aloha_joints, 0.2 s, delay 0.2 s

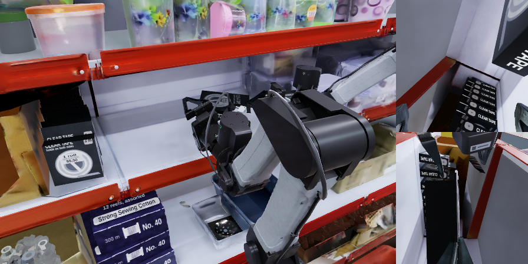R joints 38 116 72 48 -44 -94, 365 117 456, 14 99 5, -12 -3 99, 2. L joints -4 73 15 72 -9 72, 357 307 471, 97 8 24, 26 -32 -91, 90. Camera -257 573 758, 81 -37 -45, -43 -90 -4
[-0.078, 1.278, 0.264, 1.261, -0.156, 1.260, 0.91, 0.657, 2.032, 1.265, 0.830, -0.771, -1.647, 0.02]

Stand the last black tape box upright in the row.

[-0.081, 1.179, 0.233, 1.074, 0.246, 1.567, 0.91, 0.657, 2.032, 1.265, 0.830, -0.771, -1.647, 0.00]
